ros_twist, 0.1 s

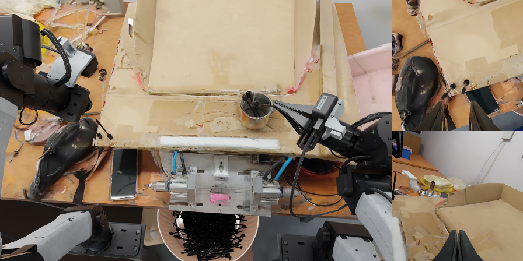R 236 -128 317, 48 88 7, 81 -47 35, 3. L 237 283 305, 46 -6 -88, -32 -94 -11, 23. Camera -81 -4 778, 48 7 -87, 7 -100 -4

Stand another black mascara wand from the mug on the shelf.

right_twist: {linear: {x: -0.003, y: -0.001, z: 0.000}, angular: {x: 0.00, y: 0.00, z: 0.00}}
right_gripper: {position: 0.000}
left_twist: {linear: {x: 0.000, y: 0.000, z: 0.000}, angular: {x: 0.00, y: 0.00, z: 0.00}}
left_gripper: {position: 0.023}
